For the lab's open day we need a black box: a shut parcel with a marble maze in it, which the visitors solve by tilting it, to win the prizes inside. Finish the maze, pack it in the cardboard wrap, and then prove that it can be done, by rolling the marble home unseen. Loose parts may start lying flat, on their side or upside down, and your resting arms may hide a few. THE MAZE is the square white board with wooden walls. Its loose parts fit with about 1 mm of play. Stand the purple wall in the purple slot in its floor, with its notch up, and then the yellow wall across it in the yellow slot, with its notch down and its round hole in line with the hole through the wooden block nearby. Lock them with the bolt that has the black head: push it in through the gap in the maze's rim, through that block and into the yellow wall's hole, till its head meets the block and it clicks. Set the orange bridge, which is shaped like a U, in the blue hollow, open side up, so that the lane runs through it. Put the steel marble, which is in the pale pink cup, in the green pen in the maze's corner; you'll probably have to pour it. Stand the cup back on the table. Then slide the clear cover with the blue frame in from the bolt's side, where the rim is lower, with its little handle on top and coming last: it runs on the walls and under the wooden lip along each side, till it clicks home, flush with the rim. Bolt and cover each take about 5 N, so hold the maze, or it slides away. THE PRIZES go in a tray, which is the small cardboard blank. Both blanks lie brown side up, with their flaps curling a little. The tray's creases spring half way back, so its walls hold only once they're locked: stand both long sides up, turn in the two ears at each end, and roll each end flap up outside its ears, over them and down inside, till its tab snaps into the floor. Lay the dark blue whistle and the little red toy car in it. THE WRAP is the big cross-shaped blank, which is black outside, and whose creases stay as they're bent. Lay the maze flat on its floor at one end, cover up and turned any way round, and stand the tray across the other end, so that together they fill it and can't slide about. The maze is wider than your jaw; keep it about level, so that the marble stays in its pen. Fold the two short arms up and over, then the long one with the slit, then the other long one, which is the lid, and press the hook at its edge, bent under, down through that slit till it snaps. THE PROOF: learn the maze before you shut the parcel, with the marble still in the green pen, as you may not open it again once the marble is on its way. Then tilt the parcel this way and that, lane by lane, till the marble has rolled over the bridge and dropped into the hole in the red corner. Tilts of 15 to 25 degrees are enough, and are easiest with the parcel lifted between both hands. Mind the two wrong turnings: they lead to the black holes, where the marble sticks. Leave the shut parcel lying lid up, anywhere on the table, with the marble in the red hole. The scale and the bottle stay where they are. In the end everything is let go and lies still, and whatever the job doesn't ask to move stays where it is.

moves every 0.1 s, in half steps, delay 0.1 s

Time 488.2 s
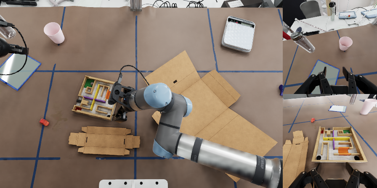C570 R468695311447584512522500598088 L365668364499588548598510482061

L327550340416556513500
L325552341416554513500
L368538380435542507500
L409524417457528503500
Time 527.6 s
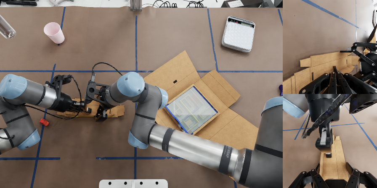C570 R446694309446584498504505600088 L442694304557582497582442496001

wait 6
R500498500490500501500
R500494500479500500500
R500492500469500501500
R500488500463500503500
R499486496467500502500
R500488492471500503500
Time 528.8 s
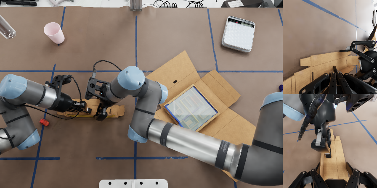C570 R446694308446583491504514599088 L442694304557582497582442496001

R500490492482500502500
R499490490498500501500
R502492493515500500500
R502492493525500499500
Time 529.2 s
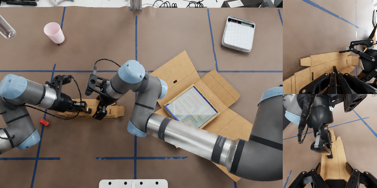C570 R446693307445581482504525597088 L442694304558582497582442496001

R503498491531500499500
R504500492531500499500
R504502492531500499500
R505502494529500497500
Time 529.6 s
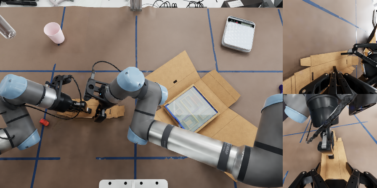C570 R445692306445583491504513599088 L442694304558582497582442496001

R503502495527500498500
R505500496518500498468
R508498498512500498468
R508494500506500498468
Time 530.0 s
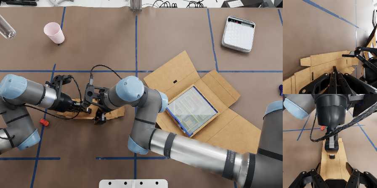C570 R445692305446584500504502600088 L442694304558582497582442496001

R511494501
R511492503502500499484
R511492503
R509494503
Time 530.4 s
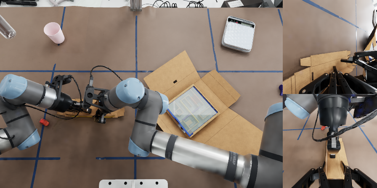C570 R446691305446584501504501600056 L442694304558582497582442496001

R508496504
R506498505
R506498505
R504500505
